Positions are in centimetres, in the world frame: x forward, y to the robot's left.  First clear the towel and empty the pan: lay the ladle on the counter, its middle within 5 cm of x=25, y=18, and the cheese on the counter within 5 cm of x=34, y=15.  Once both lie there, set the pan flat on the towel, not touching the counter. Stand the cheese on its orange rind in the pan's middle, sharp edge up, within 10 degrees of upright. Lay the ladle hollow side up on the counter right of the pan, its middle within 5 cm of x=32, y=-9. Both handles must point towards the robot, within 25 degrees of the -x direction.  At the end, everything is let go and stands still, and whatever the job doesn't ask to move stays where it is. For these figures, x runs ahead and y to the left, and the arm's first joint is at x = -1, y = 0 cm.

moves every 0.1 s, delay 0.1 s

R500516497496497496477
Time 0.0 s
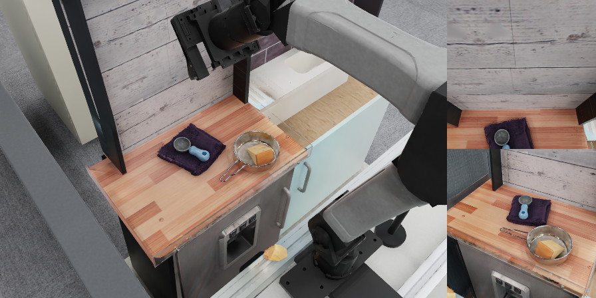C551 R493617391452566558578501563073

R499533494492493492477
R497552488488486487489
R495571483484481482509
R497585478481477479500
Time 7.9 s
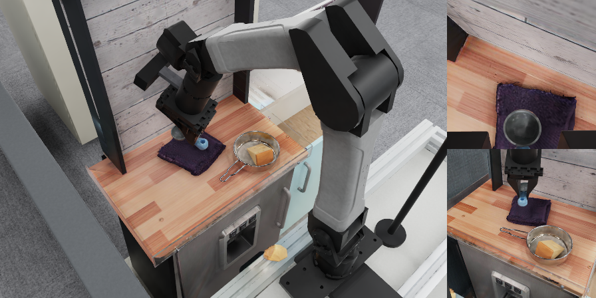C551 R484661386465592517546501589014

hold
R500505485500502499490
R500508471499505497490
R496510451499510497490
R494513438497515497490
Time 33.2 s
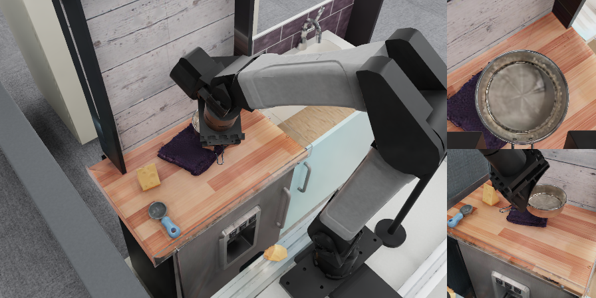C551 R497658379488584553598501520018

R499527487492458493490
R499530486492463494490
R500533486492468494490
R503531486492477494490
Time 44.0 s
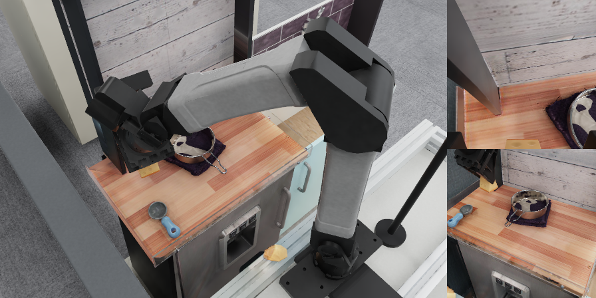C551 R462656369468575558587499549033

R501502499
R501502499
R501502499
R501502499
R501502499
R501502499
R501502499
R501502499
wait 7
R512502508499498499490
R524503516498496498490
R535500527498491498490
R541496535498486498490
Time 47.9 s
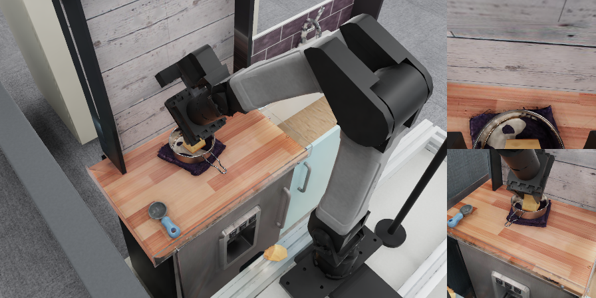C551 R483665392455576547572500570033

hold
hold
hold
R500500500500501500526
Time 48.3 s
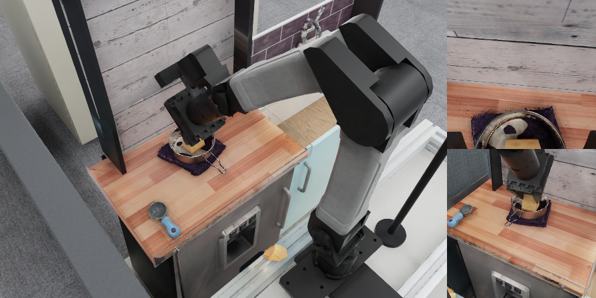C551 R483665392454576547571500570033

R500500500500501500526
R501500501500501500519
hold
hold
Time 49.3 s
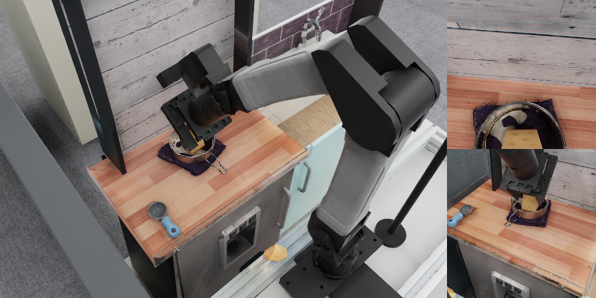C551 R486662388456578545571500570058

R491449476505502504493
R489470452501504501500
R490488438498507499500
R485493432497510499500
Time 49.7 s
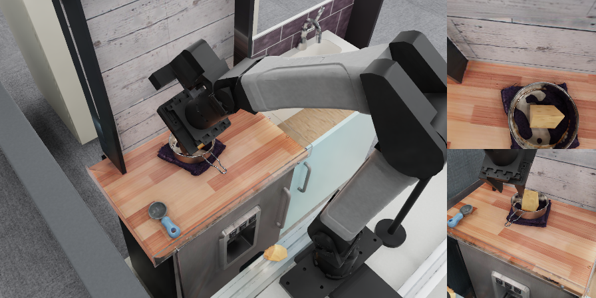C551 R484655375456580542569499573051

R485497431495513498500
R485497436496514498500
R483496441497515500500
R484496459498515502500
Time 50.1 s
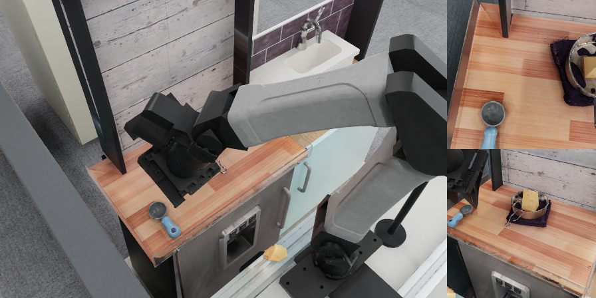C551 R482658349466587536569497572051

R489497473499514503500
R491493490500512504500
R490490497501508505500
R489488502501505505500
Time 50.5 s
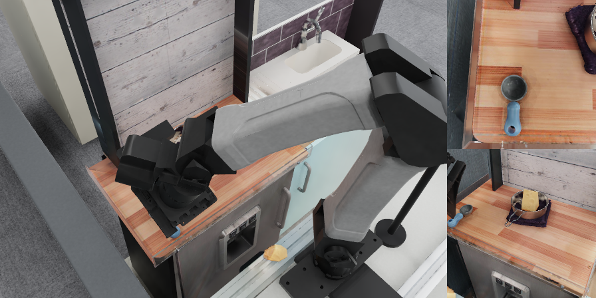C551 R482661339473589536575496566051

R490487502502503505500
R490487502502502504500
R490487502502502504500
R491489502502501504500
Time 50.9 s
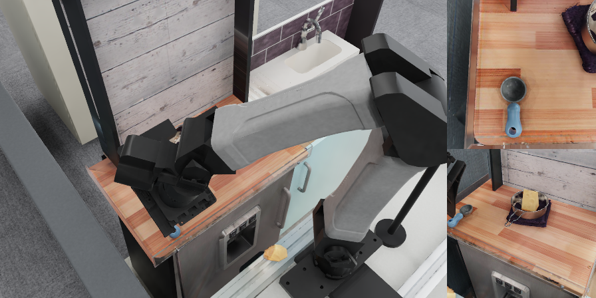C551 R481660339472588538577497563051

R495493501
R498497500
R498497500
R499497500
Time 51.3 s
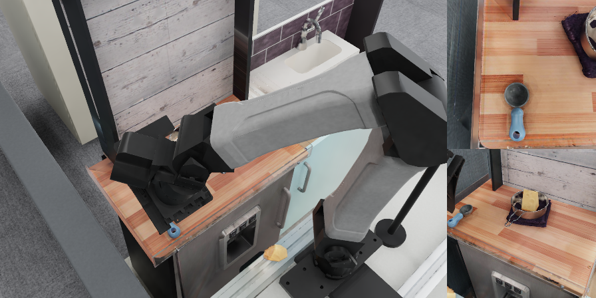C551 R479658339471587539578498563051

R499498500
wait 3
R503511503499500498500
R506523505498501496500
R504533508498500495500
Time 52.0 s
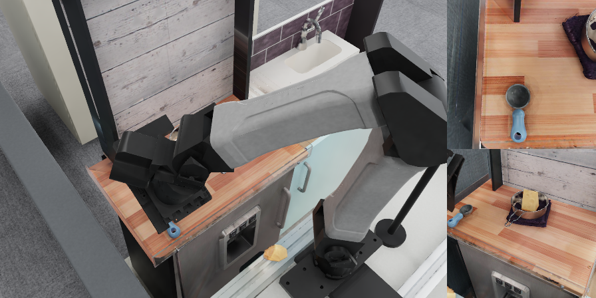C551 R478658339469587539578499563051

R507544509497500492500
R510548509497498491500
R511546507497498491500
R512535505497497492500
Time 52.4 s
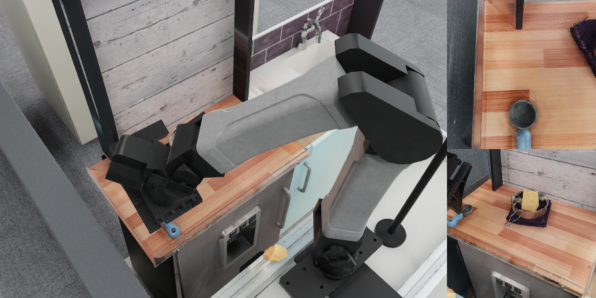C551 R474667343468586540579501561051

R513527504496497492500
R507520502497497495500
R500519499499496497500
R502518497499497497500
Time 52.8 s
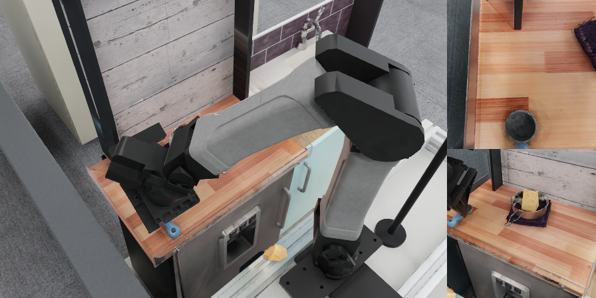C551 R472669345467585540579501562051

R508517497498497495500
R510515498498498494500
R510515498498498494500
R510515498498498495500
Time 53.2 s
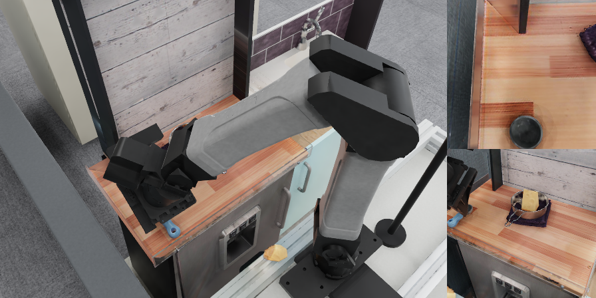C551 R471670346467585540578501562051

R510514498498498495500
R509512497498498496500
R509511497498499496500
R506507497499499497500
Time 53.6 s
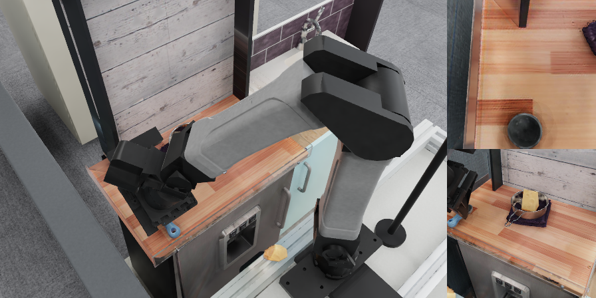C551 R473672345469587539577499563051

R503504499
R502501500
hold
hold
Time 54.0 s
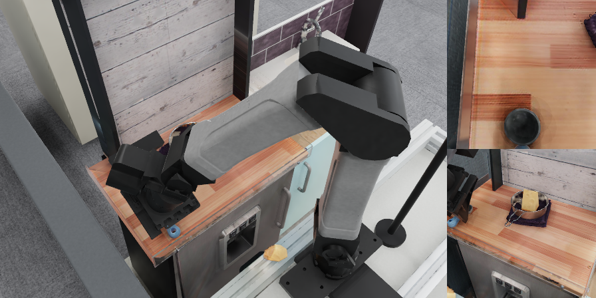C551 R474673345470587538577498564051

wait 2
R500499500500500501493
R499499500500500501493
R499499500500500501487
R499498500500500501487
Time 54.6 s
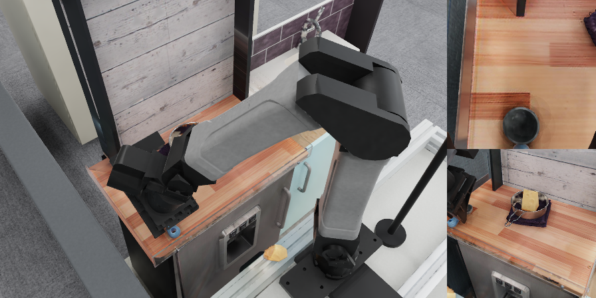C551 R474674344470587538577498564036

R499498500500500501487
R499498500500500501487
R499499500500500501487
R499499500500500500491
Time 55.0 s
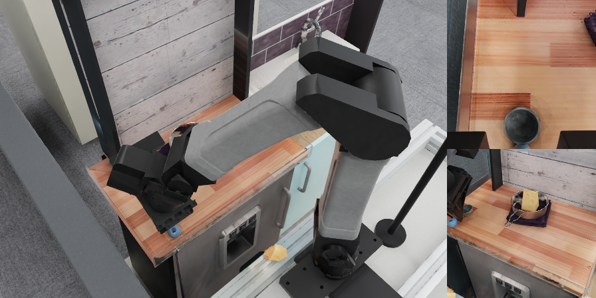C551 R474674344470587538577498564016

R499498500500500500494
R499498500500500500491
R499498500500500500495
R499498500500500500495
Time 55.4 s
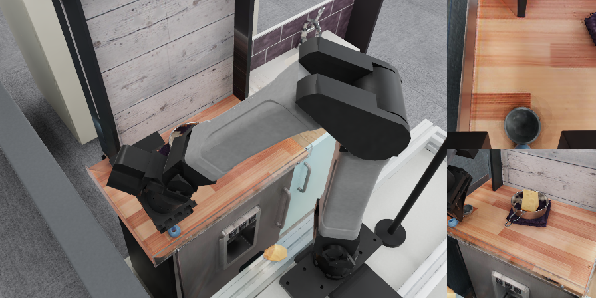C551 R474674344470587538577499564015

R494487501500500503495
R488476502501500506490
R487467502501500506490
R485460502501500507490
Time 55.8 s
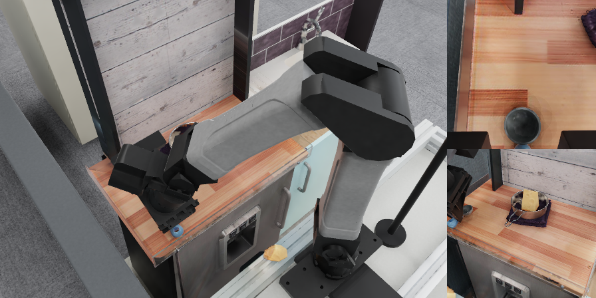C551 R475672344471588538577498564015

R490469502501500504490
R496481501500500501490
R498490501
R495491501
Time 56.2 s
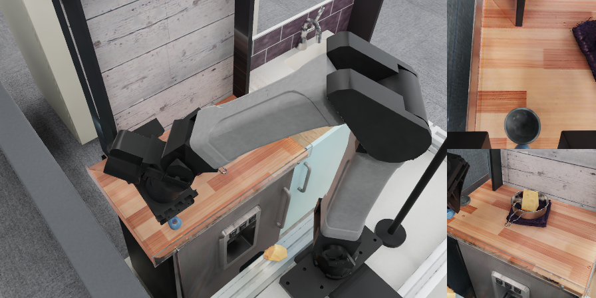C551 R475666344471588538577497564015

R491490502501500503490
R491490502501501503490
R490490502501501503490
R490490502501501504490
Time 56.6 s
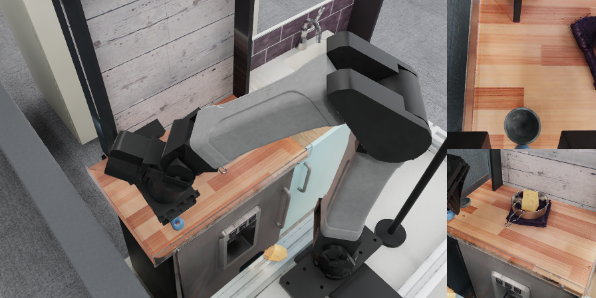C551 R475665344472588537577497564015

R492493502501500503490
R496496502
R497497501
R497497501
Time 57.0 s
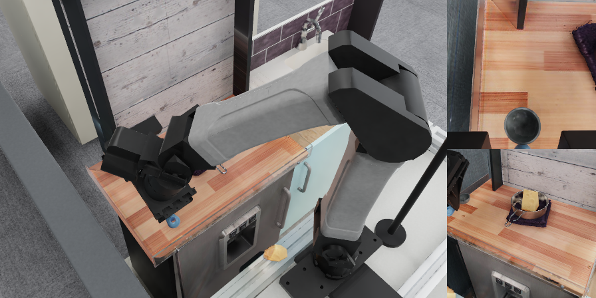C551 R474664344471588538577498564015

hold
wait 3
R512499509500501499490
R524498518499501497490
R534489535499500498490
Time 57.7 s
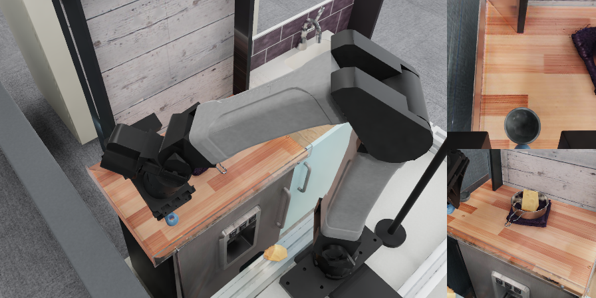C551 R474662346469587539577499563015

R542485543498498497490
R546486550498496496490
R544489551498494497490
R544501551496492496490
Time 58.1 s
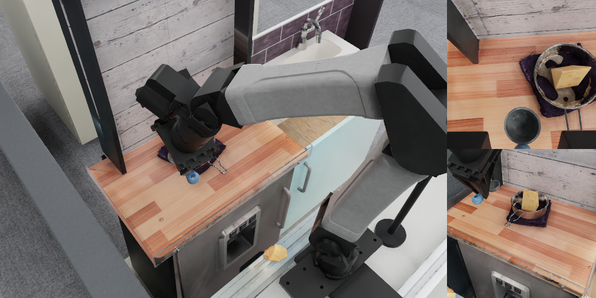C551 R485654365470585542582500557015

R543508551495490495490
R541511550495489497490
R539514550496489498490
R539533537494489499490
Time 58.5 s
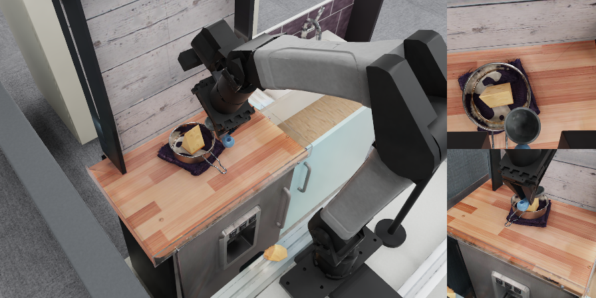C551 R501653385474587542583499555015

R540549526492490498490
R532558512491490498490
R528565500490491498490
R516551489490492498490
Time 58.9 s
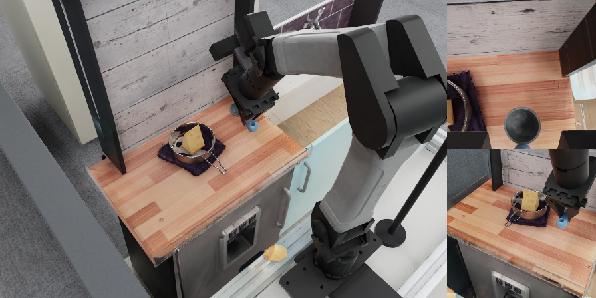C551 R513662400472586542582498558015

R509536484491494499490
R501523490496495500490
R498520497499497501490
R501522493497498500490
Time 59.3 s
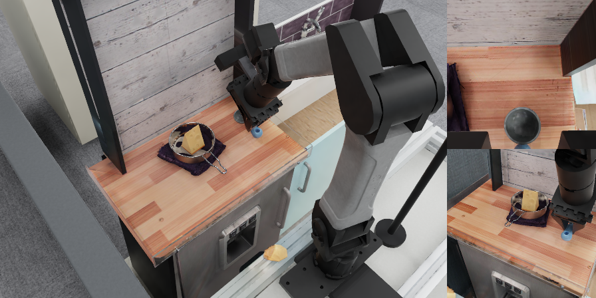C551 R515667403470586542579498561015

R503524485493498499490
R505525481491498498490
R505524482492498499490
R505524482492498499490
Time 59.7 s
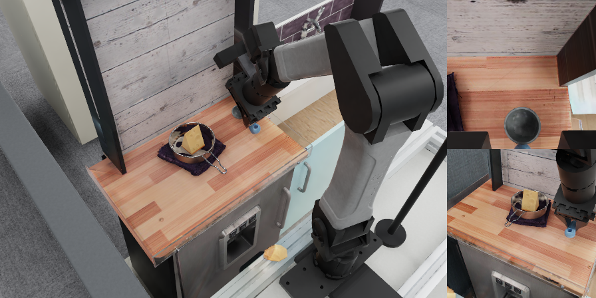C551 R514667404469584544579497562015

R505523482492499499490
R504519485493499499490
R502509492496499499490
R501503497
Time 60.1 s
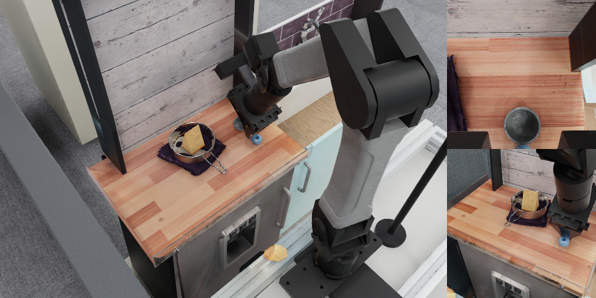C551 R515673400469587538578500563015

hold
hold
R501501499500501500534
R500501500500501500534
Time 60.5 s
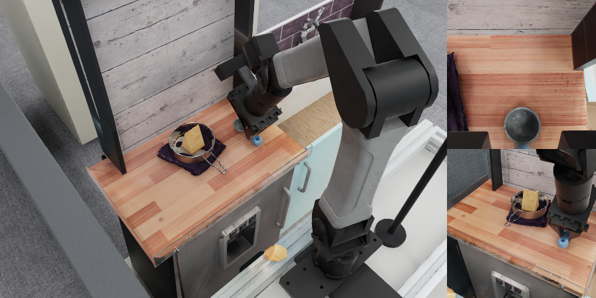C551 R515673400469587538578500563017

R500501500500501500528
R500500500500501500506
hold
hold
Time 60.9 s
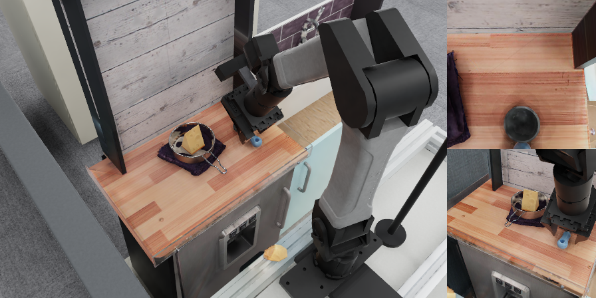C551 R515673400469587538578500563048

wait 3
R498487507503500501500
R495474513506500502500
R495463512506500502500
R494452514508500503500
R494439509510500503500
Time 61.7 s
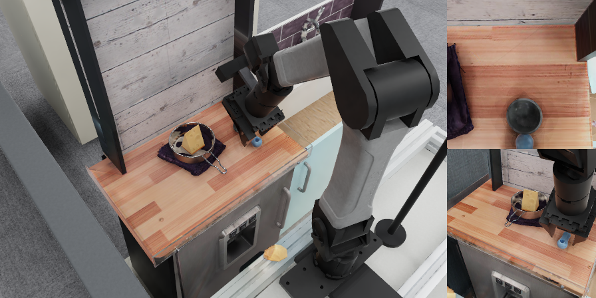C551 R516670398470589535578501563048

R495432502510499503500
R498429492509499503500
R500427488509500503500
R502445486506500502500
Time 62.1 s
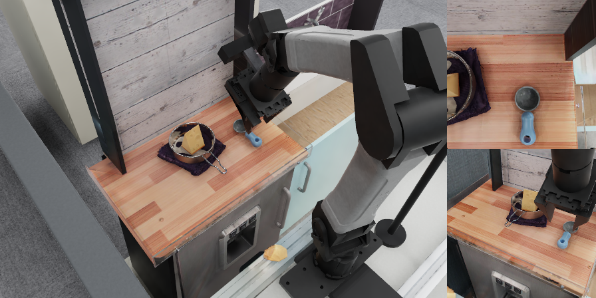C551 R518654391470589535578502563048

R503463487504501501500
R501478494
R498483501504500501500
R496483506505500502500
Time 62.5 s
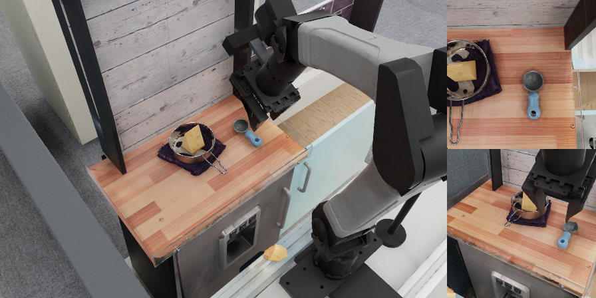C551 R519649387470589534578502562048

R497483506505500501500
R497483506505500501500
R497483506506500501500
R496484506506500502500
R497489504504500501500
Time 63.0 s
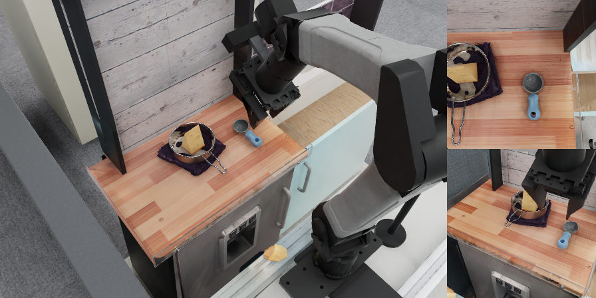C551 R519646388469588536578502563048

R499495503
hold
hold
hold
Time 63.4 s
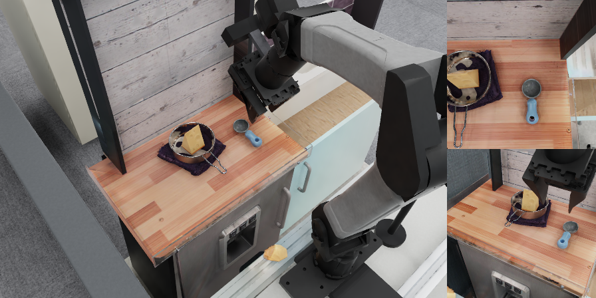C551 R518644388469587538578501562048

hold
hold
hold
hold
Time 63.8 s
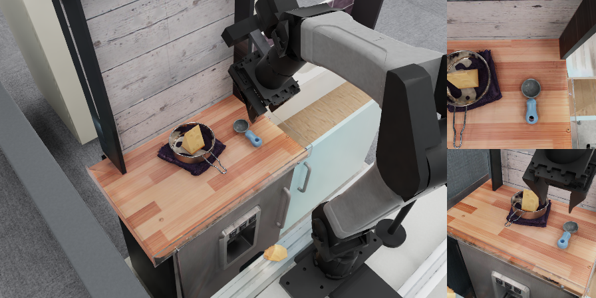C551 R518644388469587538578501562048

hold
hold
hold
hold
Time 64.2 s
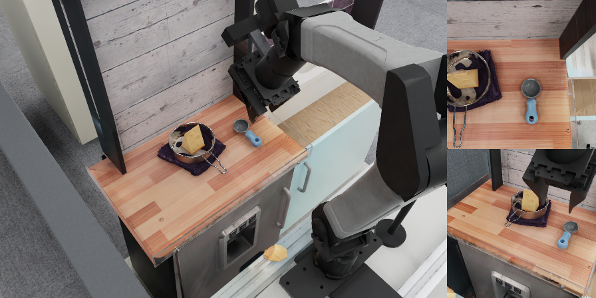C551 R518644388469587538578501562048

hold
hold
hold
hold
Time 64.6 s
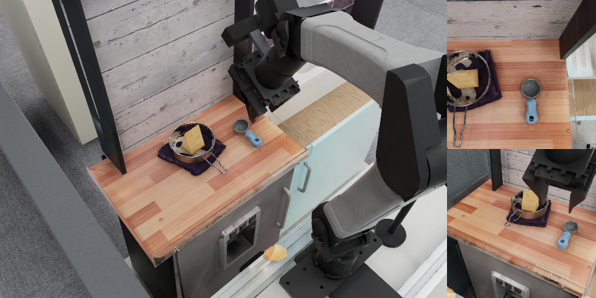C551 R518644388469587538578501562048

done
